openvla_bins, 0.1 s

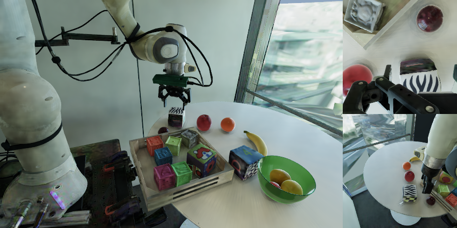R 14 -27 785, -1 87 49, -94 -17 29, 87. Camera 480, 2 -88 -48

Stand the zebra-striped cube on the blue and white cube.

129 125 135 129 126 127 255
